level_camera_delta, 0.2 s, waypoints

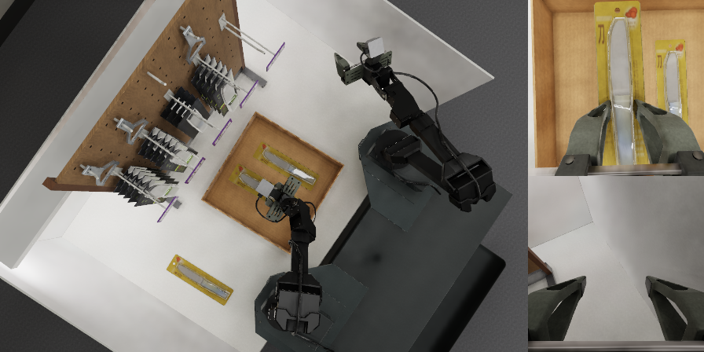R 249 1164 421, -41 56 72, 89 9 44, 68. L 29 1333 9, -36 91 22, 52 0 85, 28. Camera 1436, 0 100 5, 100 0 0

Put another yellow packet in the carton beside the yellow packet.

R500500500500500500501 L523522521500501500472
